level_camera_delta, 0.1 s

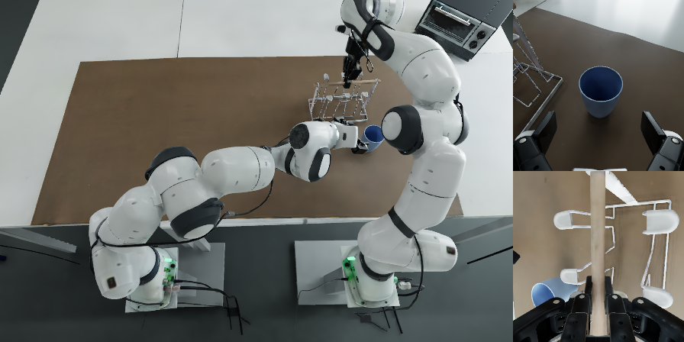R 328 894 764, -9 89 -44, -7 44 90, 14. L 352 917 558, 72 59 37, 47 -1 -88, 87. Camera 1074, -1 91 41, 100 1 0

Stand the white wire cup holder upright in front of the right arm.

R500503498497499502486 L516521509499500502501
